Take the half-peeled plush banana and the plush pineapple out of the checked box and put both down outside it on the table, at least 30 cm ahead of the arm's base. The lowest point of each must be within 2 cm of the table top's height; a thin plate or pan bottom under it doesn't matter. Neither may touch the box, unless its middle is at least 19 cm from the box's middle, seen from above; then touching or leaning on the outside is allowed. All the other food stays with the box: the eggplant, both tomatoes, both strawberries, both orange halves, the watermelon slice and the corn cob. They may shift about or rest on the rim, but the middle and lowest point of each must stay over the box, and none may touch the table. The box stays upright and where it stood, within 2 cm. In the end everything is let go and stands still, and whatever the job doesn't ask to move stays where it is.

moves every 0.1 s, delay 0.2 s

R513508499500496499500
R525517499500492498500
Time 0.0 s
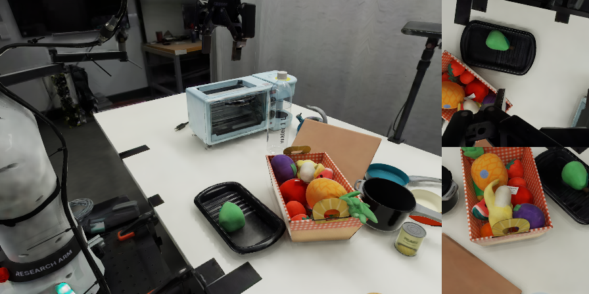C530 R501530397488599497433494574089e410461332

R529519498500491497500
R537524497500489496500
R540526497500487496500
R544528496500486495500
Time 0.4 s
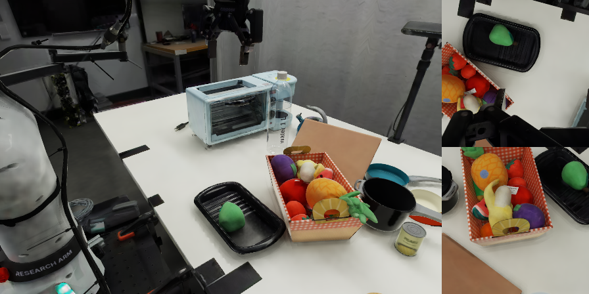C530 R508535397491599497427495568089e414461334

R545529496500486495500
R546529496500485495500
R546528496500485495500
R546528496500485495500
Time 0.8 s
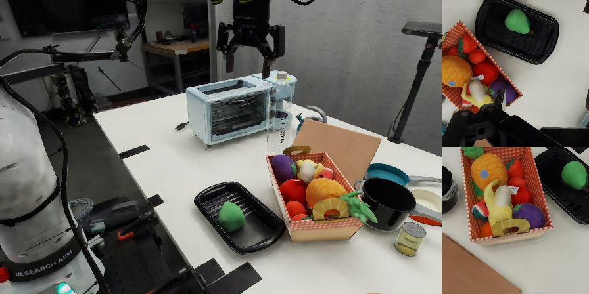C530 R518543396494600496419498559089e419461337

R546528497499485495500
R546528497499485495500
R546529498499485495500
R547530499500485495500
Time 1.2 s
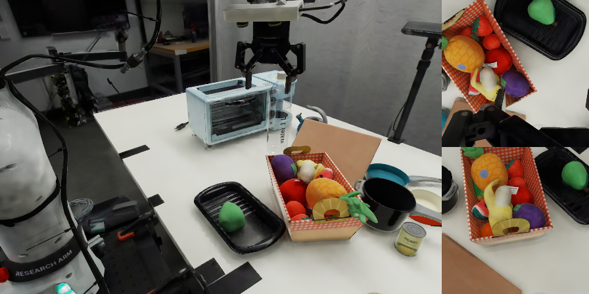C530 R530552394499600496412501547089e427461341

R546531498500485495500
R545533498499485494500
R543534498499485494500
R541535499499484494500
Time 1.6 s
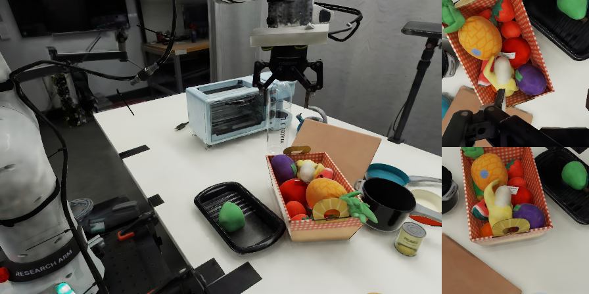C530 R541562393504600497406504534089e434463345

R537536499499485495500
R533534499499486495500
R528530499500488496500
R524525499500490496500
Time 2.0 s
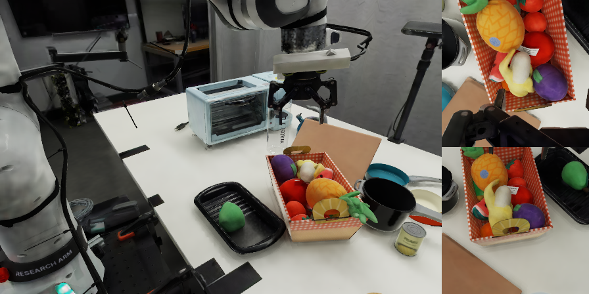C530 R550573393508600497403509521088e441465349

R519518499500492497500
R515514500500493497500
R512511501500494497500
R511510501500495498500
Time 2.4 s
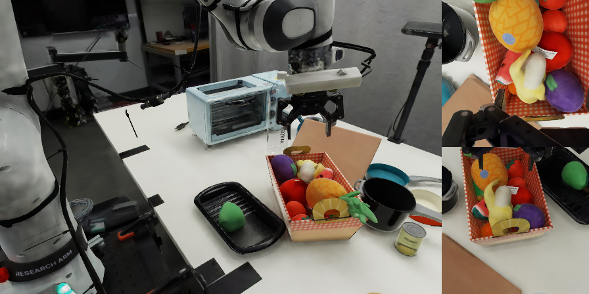C530 R554580392511599498401511513088e446467352

R509510500500495498500
R509510500501496498500
R509509499501496498500
R508510499501496498500
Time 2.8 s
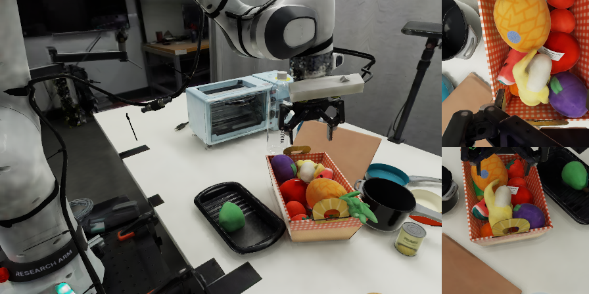C530 R556583393512599498401512509088e448468353

R506507500501497498500
R504505500
R503502501
R502501500
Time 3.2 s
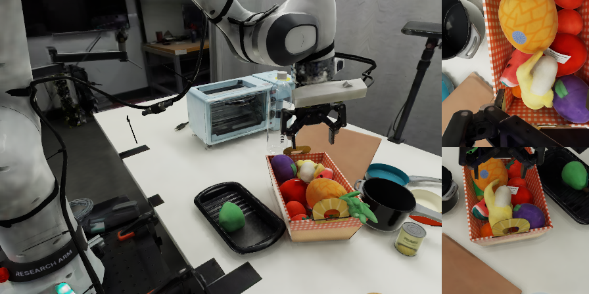C530 R557586392513599498401513507088e450469353

hold
hold
hold
hold
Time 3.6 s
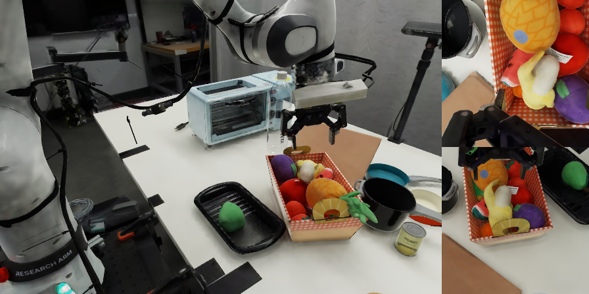C530 R558586392513599499401514506088e450469353

hold
hold
hold
hold
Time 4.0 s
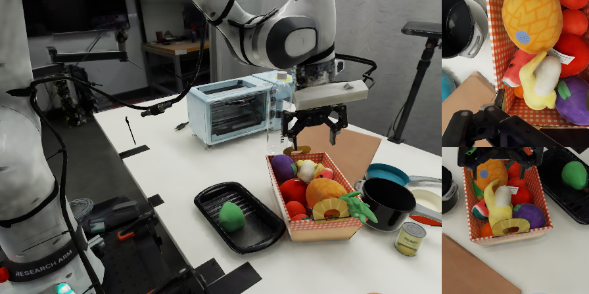C530 R558586392514599499401514505088e450469353

hold
hold
hold
hold
hold
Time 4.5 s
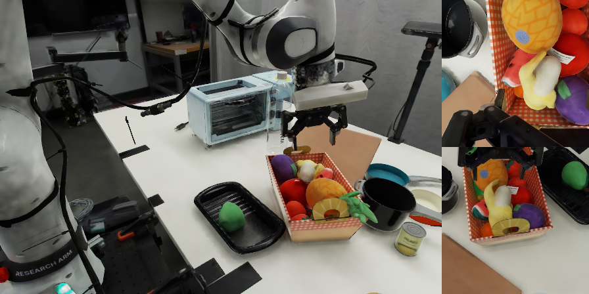C530 R558587392514599499401514506088e451469354

R501509502
R502520503500499500500
R503530503
R505537503499498500500
R505531503
R506528502
R506524502
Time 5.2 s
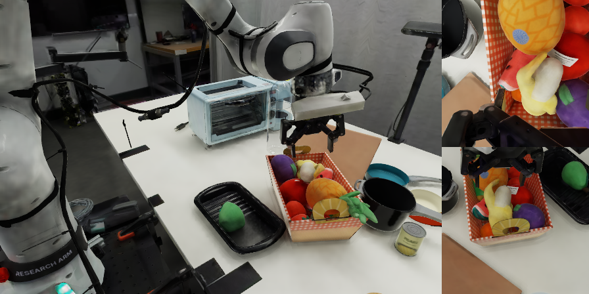C530 R558594393514599499401514504088e453471355

R506521501
R505518501
R505516501
R505515501
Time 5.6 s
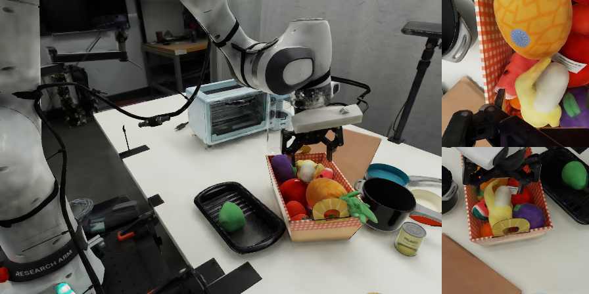C530 R558600393514599499401514504088e456473357

R504514502
R504514502
R504513502
R504512502
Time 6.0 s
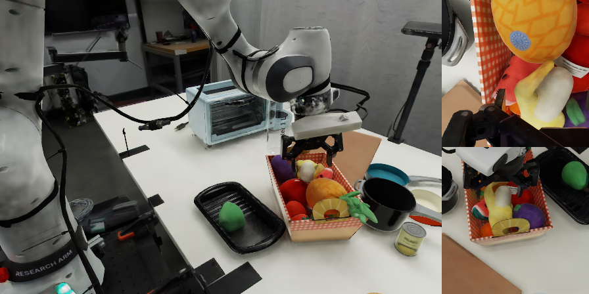C530 R559603393514599499401514504088e458474358

R504509502
R504506502
R504504502
R504503502
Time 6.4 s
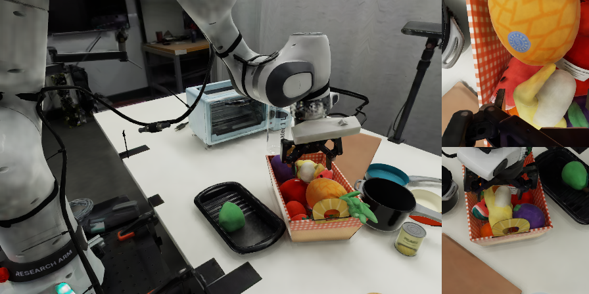C530 R559606392514599499401514504088e459475358

R504503502
R504502502
R504501502
R503501501
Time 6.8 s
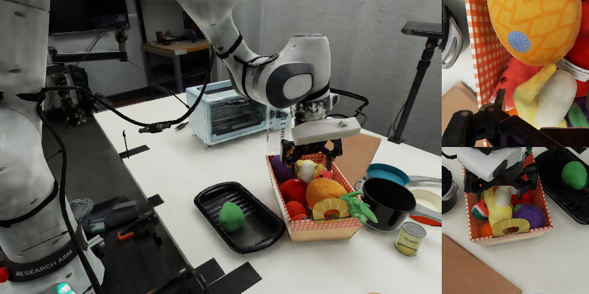C530 R559606393514599499401514504088e460476358

hold
hold
hold
hold
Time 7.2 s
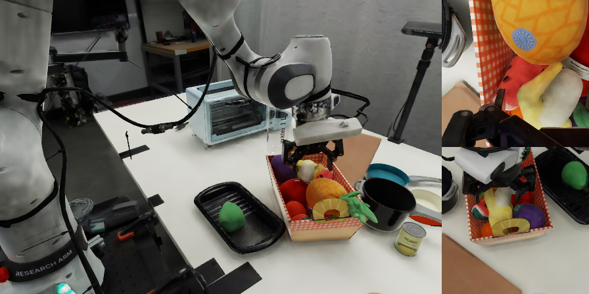C530 R560607393514599499401514504088e460476359

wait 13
R499499500500500501460
R499499500500500501460
R499499500500500501460
R499499499500500501460
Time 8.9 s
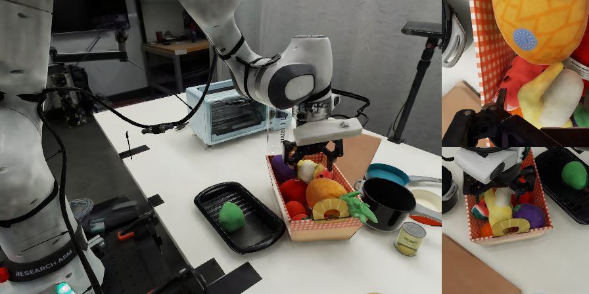C530 R560607393514599499401514504076e460476359

R499499499500500500460
R499499500500500500460
R499499500500500500460
R499499500500500500460
